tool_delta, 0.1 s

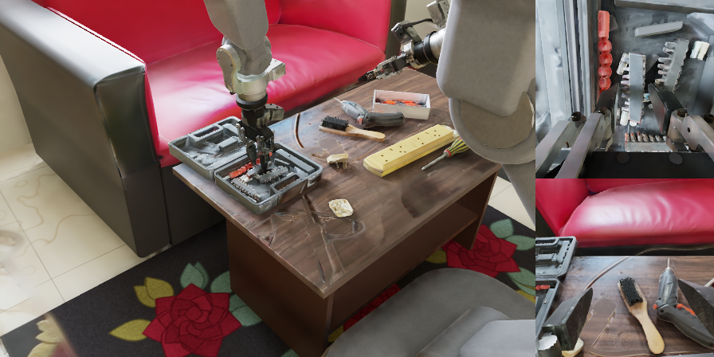R 250 515 1124, -60 58 55, 67 -1 74, 88. L -20 678 970, 7 99 7, 71 0 -70, 33. Camera 705, 0 59 80, 100 0 0

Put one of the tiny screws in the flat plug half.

L506498482501499484499
